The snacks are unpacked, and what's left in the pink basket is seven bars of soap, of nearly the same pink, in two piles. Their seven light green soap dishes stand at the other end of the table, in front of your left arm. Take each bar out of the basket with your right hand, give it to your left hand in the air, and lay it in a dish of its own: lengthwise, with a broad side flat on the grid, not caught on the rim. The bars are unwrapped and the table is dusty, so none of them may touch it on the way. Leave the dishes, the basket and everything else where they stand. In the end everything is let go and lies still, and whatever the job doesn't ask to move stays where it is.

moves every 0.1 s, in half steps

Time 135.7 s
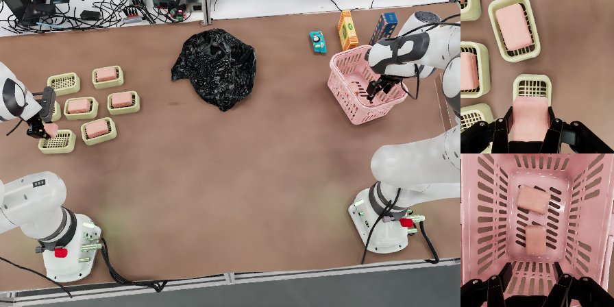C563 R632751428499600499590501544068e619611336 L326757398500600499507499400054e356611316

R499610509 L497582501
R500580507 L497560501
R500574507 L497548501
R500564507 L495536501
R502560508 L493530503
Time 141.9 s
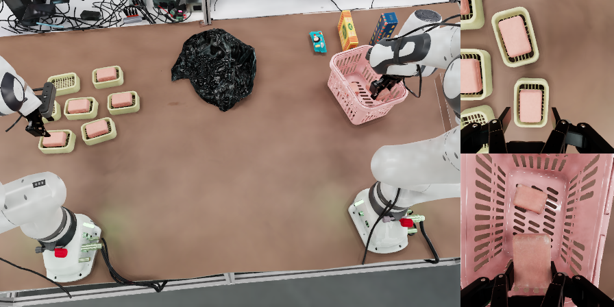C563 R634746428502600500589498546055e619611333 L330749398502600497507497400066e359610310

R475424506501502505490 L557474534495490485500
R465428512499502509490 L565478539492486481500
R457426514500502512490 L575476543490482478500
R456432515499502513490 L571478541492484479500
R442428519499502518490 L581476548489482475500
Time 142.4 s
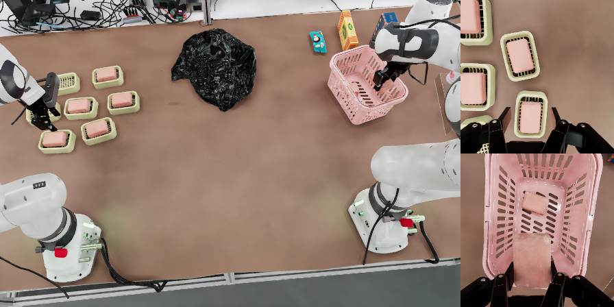C563 R631733428500600499589500545055e616611322 L338744400509599493512492401066e360610310

R430426519498500522490 L590476552487478471500
R420424520499500525490 L598476554485476467500
R408430522498500531490 L602476559482476464505
R399438524497500536490 L605478563482476464505
R397446524496500537490 L604480565479476464505
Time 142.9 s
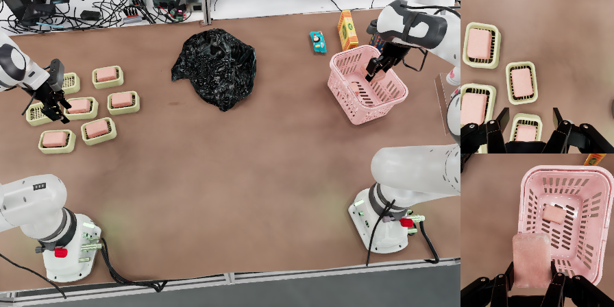C563 R617721429486599498588513545055e616611318 L352738404526596488521482404071e359610313

R394458525497500540490 L604482565479476464500
R391466526497502540490 L605480566479476464500
R388474526495502539490 L605480566479476464500
R387480528495500539490 L606478564479476464500
R385484531494500541490 L605476563479476464500
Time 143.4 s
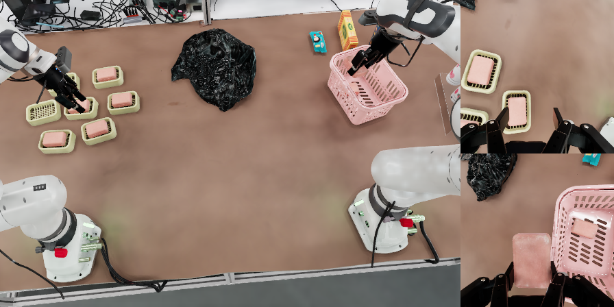C563 R600716429466594497584532545055e618611318 L367732410544588482528468410071e357611320

R386488534492500540490 L605476563479476464500
R387490537492500540490 L606474564479476464500
R387490540492500540490 L605476563479476464500
R386490539492500540490 L605474563479476464505
R386490539491500541490 L605474563478476466505
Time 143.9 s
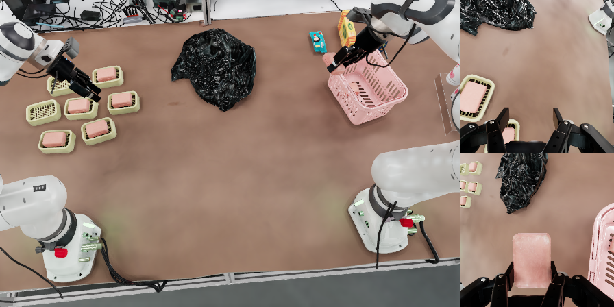C563 R581714431446584495574550544055e619611322 L383727416561577481532454417073e356613326

R386490539492500540490 L604474565478476466505
R387490540492500540490 L604474565478478466500
R387490540492500540490 L605474563478478463500
R387490540492502540490 L603474562478478463500
R387490540492502540490 L602474564478476463500
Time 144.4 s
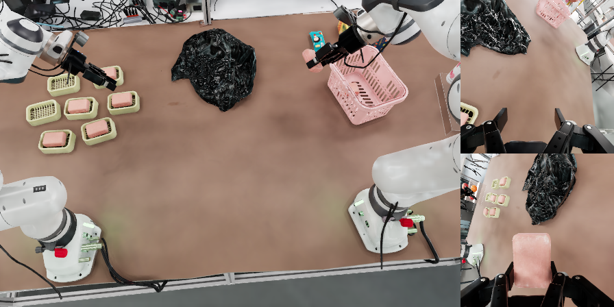C563 R562712432429570493561566543055e618611329 L398721422576562483532440426076e355614332

R387490540491502539490 L602472564477476465500
R387490540491500539490 L600472563477478465500
R386490541491500539490 L600472563477478465500
R384492542492502540490 L600472563477478465500
R384494542493502538490 L599472564477478465500
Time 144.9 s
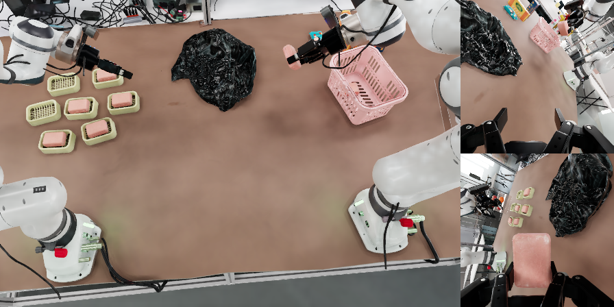C563 R544709434416553490545579541055e617611338 L414714428588546487529428437076e355616336

R385496540493502538490 L600472563477478465506
R385496540492502537490 L599472564477478465506
R385496540492502537490 L597472563477478465506
R384496542492502537490 L597474563477476465500
R384496542492502540490 L597476563477476465500
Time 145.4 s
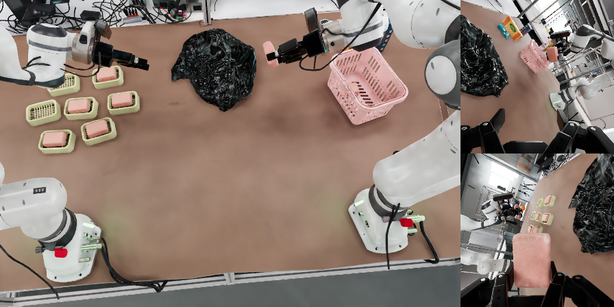C563 R525707436407534489527588539055e613614348 L429708433596528494521418447082e356618341

R384498542492502540490 L597480563476476467500
R385500540492502537490 L598486561477476468500
R385502540492502537490 L600490563476476469500
R385500540492502537490 L598492561476478469500
R384502538492504533490 L600498558479480473500
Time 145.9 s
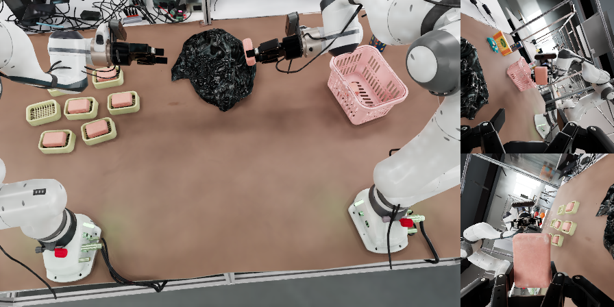C563 R507705437402513487508592537055e608618360 L445702438599511503511410457082e358620345

R383504535492504528490 L600500558481482477500
R384506533493504524490 L600502558482482480500
R383506528493504519490 L603506557484486484500
R388506526493504515490 L599508553487488487500
R397510527494504510490 L590512552489490491500
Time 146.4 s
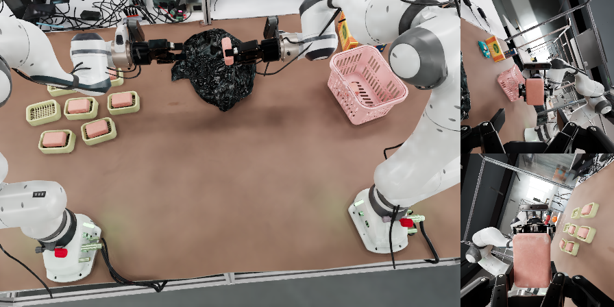C563 R489703437401502486497593536055e603623367 L461700441600503507505408462082e361622349

R413514529496506507490 L578514549489490491500
R426516530495508504490 L567514547490492494500
R440518529495508504490 L558516547490492494500
R449518530495508504490 L552516545490492494500
R456518530495508504490 L549516543490490494500
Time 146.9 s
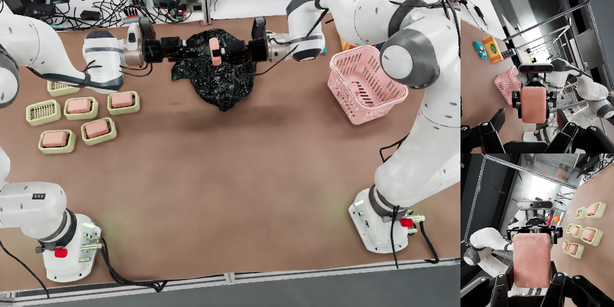C563 R480703436401501485495593536055e600625370 L470700443600502507505408462082e364624352

R459520529493508503490 L545518541490490494500
R462520528493508503490 L540518538490492494500
R465520528495508501490 L538518537490492494500
R466520529495508501490 L537518539490492494500
R469518528495508501490 L537518539490492494500
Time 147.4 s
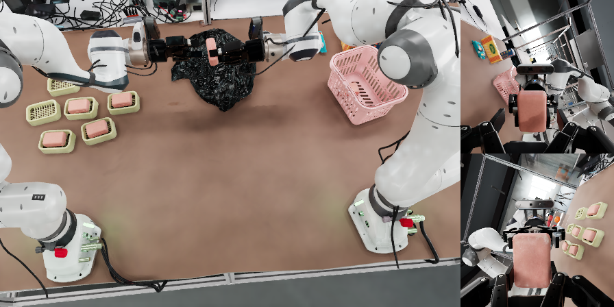C563 R478703436401501485495593537055e599626371 L474700443600502507505408462082e365625353

R472518527493508503490 L534518537490492494500
R474518528493508503490 L529518536490490494500
R474520528493508503490 L525518536490490494500
R474520528493508503490 L523518535489490496500
R478520522495506501490 L522518534490492497500
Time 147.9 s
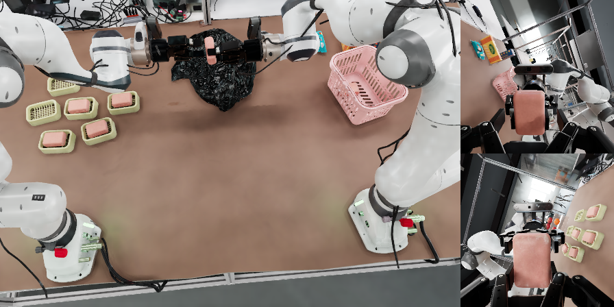C563 R476704438401500487496593535055e598627372 L475700444600502508505407463082e365626354

R484516516 L523518532491492495500
R492508509 L521518527491494495500
R500500504 L514516520493496496500
R503494499 L506512513
R504492498 L499504506
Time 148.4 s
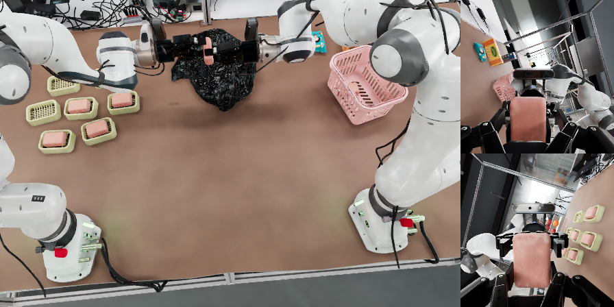C563 R474706440401499488495594534055e596629374 L478703448599500511503406466082e366629358

R505494496 L496498502
R505494496 L495494497
R506496494 L496494495
R506496494 L494496494
R506496494 L494496494
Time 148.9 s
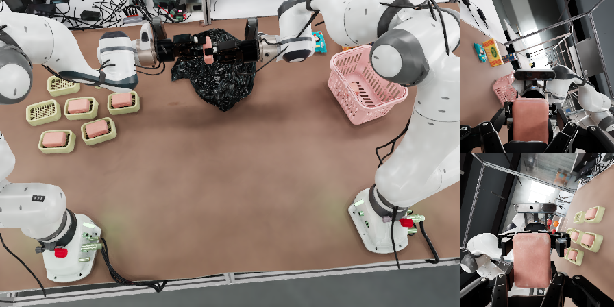C563 R473705441401499488495594534055e597629374 L478703449599499511503406467082e366629358

R506498494 L494496494
R506500494 L495496492
R504502493 L497496493
R504502493 L498498492
R505502496 L498502492
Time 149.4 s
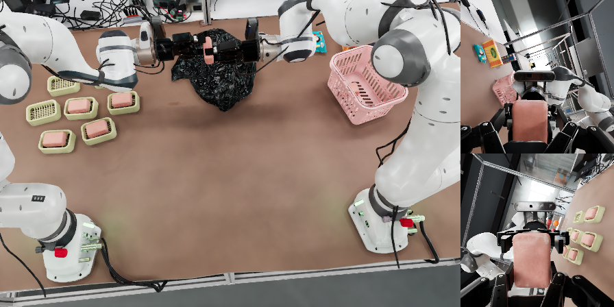C563 R474705440401500488496594534055e597629373 L478701449599499512503406466082e366629358

L498504492
L497504493
L498502496
hold
hold
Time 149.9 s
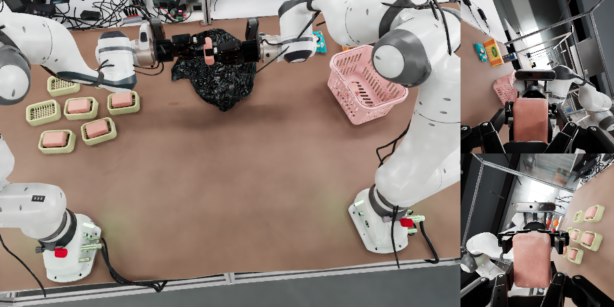C563 R474705440401500488496594534055e597628373 L477702448599500511504406467082e366628357

hold
hold
L502500501500500500460
L502500501500500500460
L502500501500500500460
L502500501500500500460
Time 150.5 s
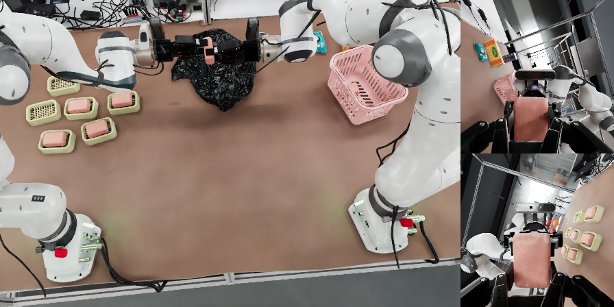C563 R474705440401500489496594534055e597628373 L477702448599500512504406467054e366628357

L503500499500500500460
L503500499500500500460
L502500501500500500460
L503500499
L503500499
L502500501
L502500501
R498500499499500502514 L502500501
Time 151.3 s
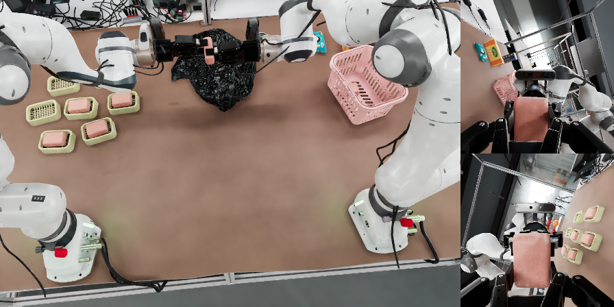C563 R474705440401500489496594534055e597628373 L477702448599500512504406467054e366628357

R498500499499500502514 L502500501
R498500499499500502514 L502500501
R498500499499500502509 L502500501
hold
L498498503
L498498503
L498498503
L498498503
L498498503
L498498503
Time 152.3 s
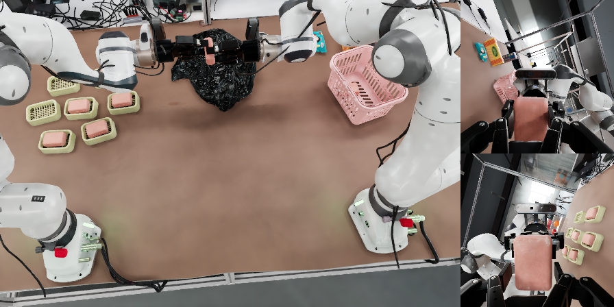C563 R474705440401499489495594534069e597628373 L478702448599500511504406467054e366628357

R506504501 L487498502
R515504502 L478498501
R541502506 L451498496
R565502509503500499500 L425498490500502500490
R578500510 L411496481
R590502505507494492500 L400500472503510507490
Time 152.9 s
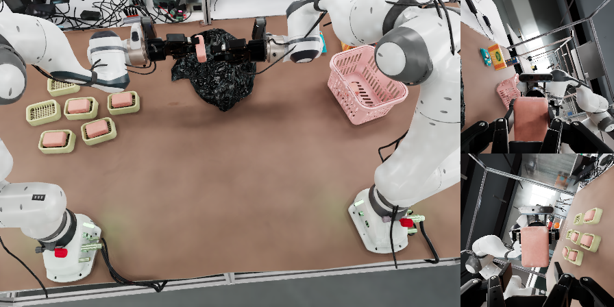C563 R481706443401497490494594533069e599628374 L468702451599500514505406467054e364627356

R597502498513490487500 L399506467506514513490
R597500493515488483500 L399510467507518516490
R597500493518484478500 L401514471508520521490
R597502490520480475500 L402520473509522524490
R596504492521480473500 L405522476510522527490
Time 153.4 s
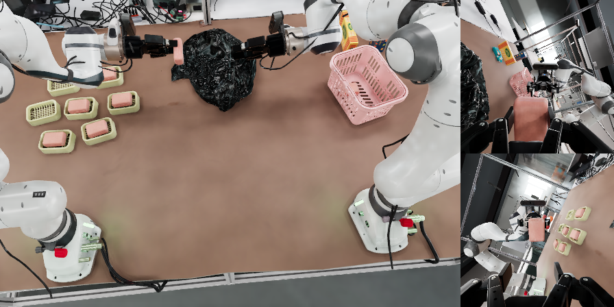C563 R498707444402508483500591542069e605625371 L449705450599511508514409461054e359624352

R595506494519478472500 L408526482510524530490
R595508497520478470500 L409528488512524531490
R594510498521478468500 L410528495512526531490
R593510505521478468500 L409530499510526530490
R591510508523478469500 L410532502509526531490
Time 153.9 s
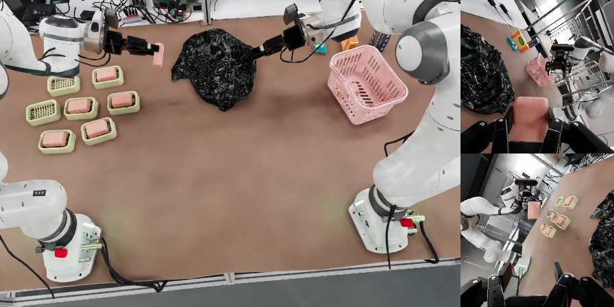C563 R515710444407526474508583555069e609622368 L432710451595530500526417451054e356623351

R592510511523478469500 L409534504509526531490
R593510512523478469500 L408538505509526531490
R593510512523478469500 L407540507509526531490
R596510511523478469500 L407544507509526531490
R596510511526476469500 L406546509508526530490
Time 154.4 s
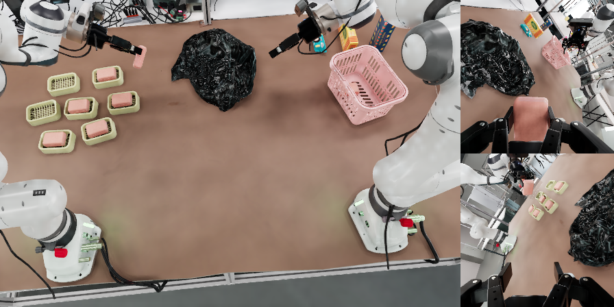C563 R530713445417545468514574566069e611621366 L415714453587550494537428441054e354624351

R598510512527476470500 L405548511508526530490
R598510515527476470500 L404550512508526530490
R598510515527476470500 L402552511508526530490
R600510516527476470500 L402552511510528530490
R600508516526476472500 L401552510510528530490
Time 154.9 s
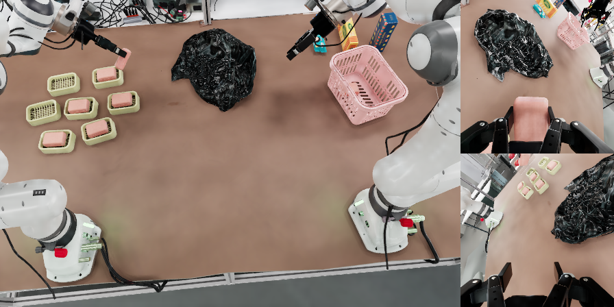C563 R546716447430563465515560578069e613619364 L398720456574566490544441432054e353625353

R602508517526476472500 L398552511509528531490
R604508518527478470500 L398554511509528531490
R604508518527478470500 L397554513509528531490
R603508520529478468500 L397554513509528531490
R603508522530478469500 L396556514510528534490
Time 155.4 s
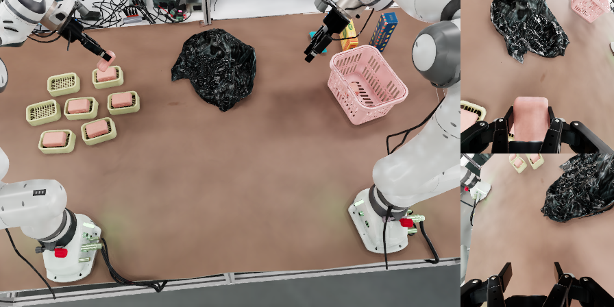C563 R563719448446577467512547588069e615618361 L381725458559580488545455423053e351626355

R603510522530478469500 L394556518510528534490
R603512522530478469500 L394556518512526535490
R605514519530478469500 L393556519512526535490
R605516516530478469500 L394558518511526537490
R606516515530478469500 L394556518509526536490
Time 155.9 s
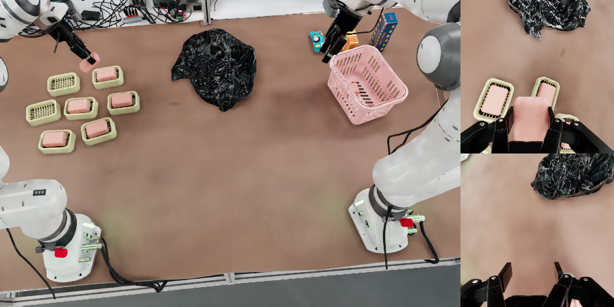C563 R579722452464589473507531595069e616616358 L363731461541591490544471415053e350627356

R605516512530478469500 L395556519509526536490
R605516512530478469500 L395556519509528536490
R605514512530478469500 L394556518511528537490
R602514512529478471500 L394556518508528537490
R602516512529478471500 L393556515508526537490
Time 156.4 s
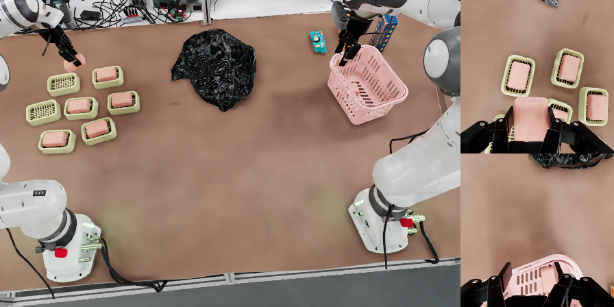C563 R596728454482597484499516599069e617615353 L345737466522598495538487409053e350629357

R602516512528478473500 L395556512507524535490
R600518511526480476500 L394556509506524532490
R596516511522482478500 L396554505504522528490
R574506509518486483500 L421546499500518523490
R564504510514488488500 L431544498499516518490
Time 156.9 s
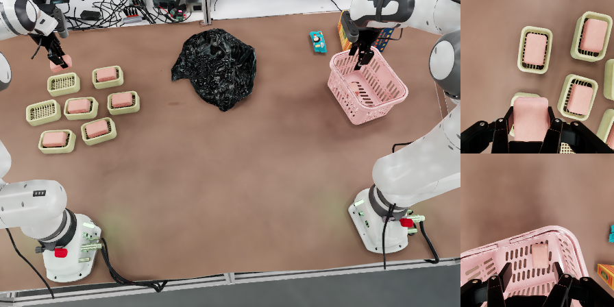C563 R610733455494600493491506599069e618614350 L330742469507600501533498406053e349630359

R556500512513490489500 L438540498496514514490
R556500512511492490500 L438538498496514511490
R554498511511492490500 L441538497496514511490
R547496512510492492500 L443534501496512511490
R541496513510492492500 L450532502496512511490
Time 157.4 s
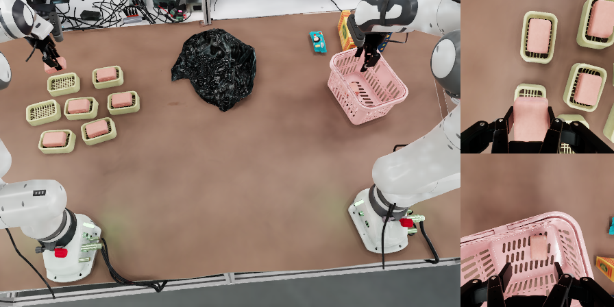C563 R616736455496600496489504599069e619614350 L323745469504600502531500405053e348631360

R537496513510494492500 L456530504494512510490
R534494513508494491500 L460528504495512509490
R532494512507494492500 L460528504495510509490
R532494512507494492500 L458530503495510509490
R533494515507494492500 L458530503495510509490
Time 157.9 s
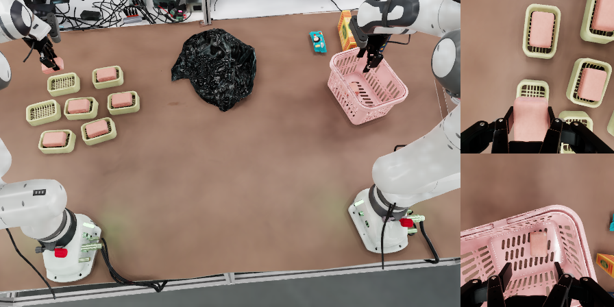C563 R619736455497600496489503599069e619614350 L320746470503600502531501405053e347632361

R528494515507494492500 L464528502495510509490
R526494515507494492500 L469526500493510508490
R522494513507494492500 L474524501493510508490
R522494513506494494500 L475524499493512508490
R522492513506494494500 L475524499493512508490
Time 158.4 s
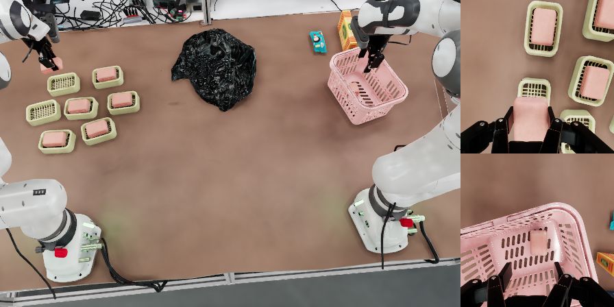C563 R620737455497600497489503599069e620614350 L318746470503600502530502405053e346633362

R521492515506494494500 L476524497493510508490
R518492513506496494500 L480520498494508506490
R511494509 L488514500495506504490
R504496505 L496506500
hold
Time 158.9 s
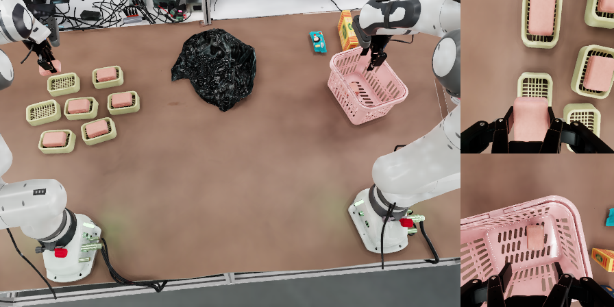C563 R622736457500600499487501599069e620614350 L315750471499600500526500403053e346635364

L502494497
L505494496
L505496496
L503498495
L503498495
L503498495
L503498495
L501498494
L501498494
L500498496
L501498494
L501498494
L501498494
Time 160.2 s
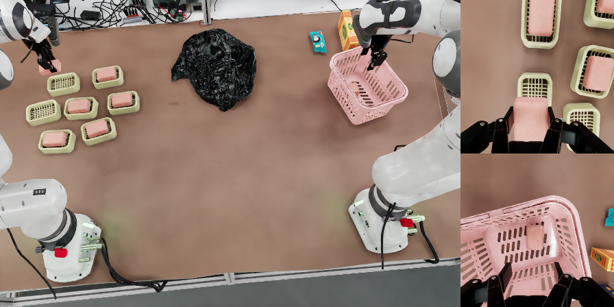C563 R622736457500600500486500599069e620614350 L315749471500600500526500403053e345635364

L500498496
hold
hold
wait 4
R499508497 L502506501
R498518499 L502510501
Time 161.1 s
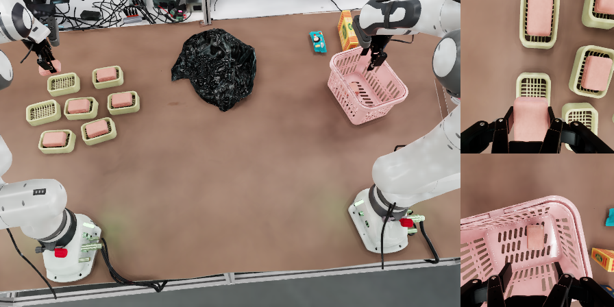C563 R622736457500600499486501599069e620614350 L316749470500600499526499403053e346635364

R498548499 L502528501
R497574501 L502544501
R495592504 L501554505
R495606509 L499568509
R494612513 L499576513
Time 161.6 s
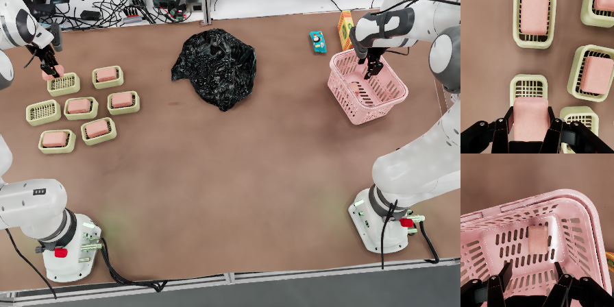C563 R623747455501600500486500599069e619615354 L317755468500600498525498403053e345636364

R493614515 L496578514
R493614515 L495574516
R493584515 L494554517
R493578515 L494542517
R493568515 L494532517
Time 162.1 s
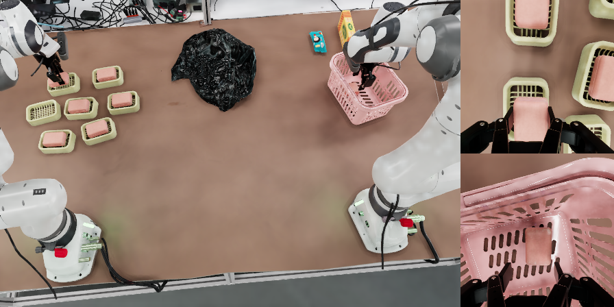C563 R623763455502600499486501599069e618619365 L317765467500600498525498403053e345639368

R492564516 L494528517
R493562515 L494528517
R493556515 L494528517
R496550514 L494526517
R498544515 L494526517
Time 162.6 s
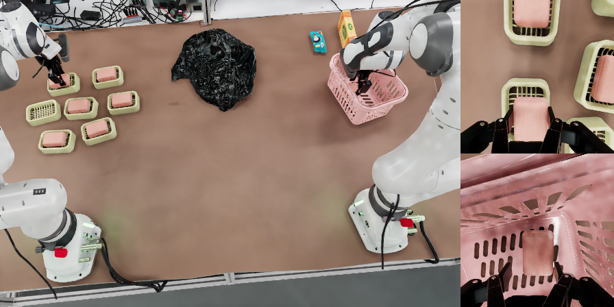C563 R622771454502600499486501599069e618622370 L317767468500600498525498403053e344640368

R497540517 L494524517
R497534517 L494522517
R497534517 L494522517
R499534518 L492522516
R499532518 L492522516
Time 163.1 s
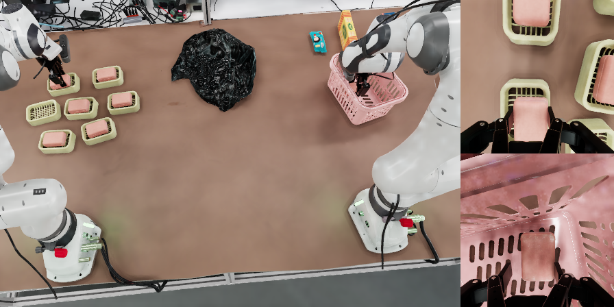C563 R622774454502600499486501599069e617624372 L317768468500600498525498403053e344641369

R499530518 L492522516
R500526516 L494520517
R499522518 L494518517
R499520518 L494518517
R499520518 L494518517
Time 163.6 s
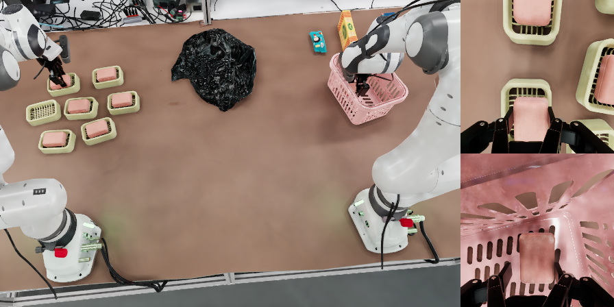C563 R622775455501600499487501599069e618625373 L317769468500600499525499403053e344641369

R500518516 L495516516
R502514513 L494512513
R499508509 L497504512
R498502503 L497498510
R497496501 L499498506
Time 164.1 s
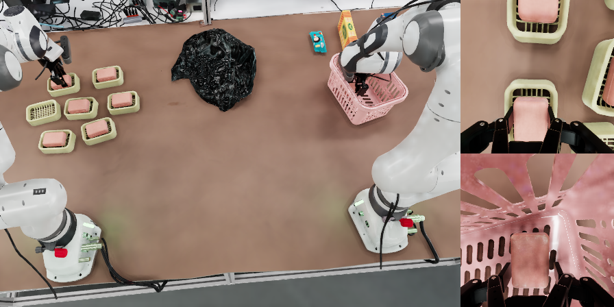C563 R622778457500600499487501599069e618627377 L316771470499600500526500403053e344643370

R498494496
R500494496
R500494496 L502498497
R500494496 L501498494
R500494496 L501498494
R500494496 L501498494
R500494496 L501498494
R500494496 L501498494
R500494496 L501498494
R501496494 L502498497
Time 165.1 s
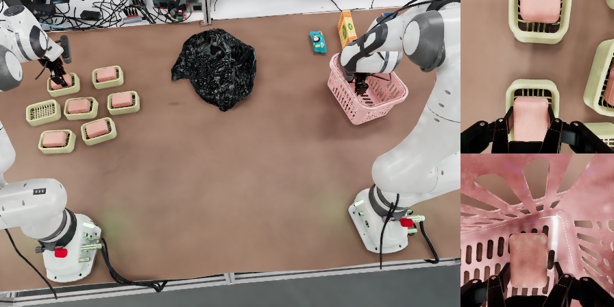C563 R622778457500600500487500599069e618627376 L316771470499600500526500403053e344644371

R500498493 L502498497
R500500493 L502498497
R500500493 L502498497
L502498497
L502498497
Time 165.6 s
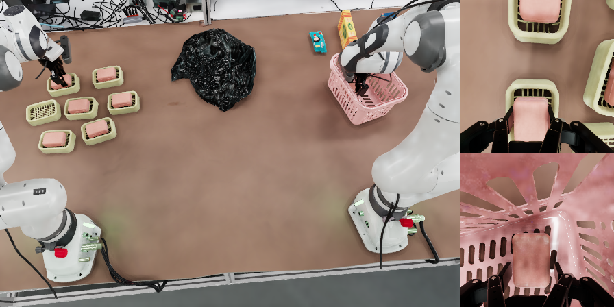C563 R622778456500600499487501599069e618626376 L316771470499600500526500403053e344644371

L502498497
L502498497
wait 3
R501500503500500500460 L501498498501500498514
R501500503500500500460 L500498500501500498513
R502500501500500500460 L500498500501500498513
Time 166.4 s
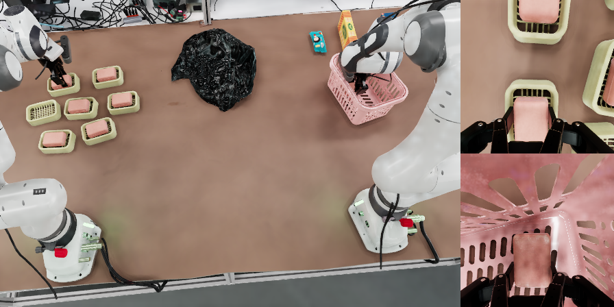C563 R622777456500600499487500599055e618626376 L316771470500600499526500403062e344643371

R500500500500500500460 L499498497500500500510
R500500500500500500460
R500500500500500500460 L502502497
L501504498
hold
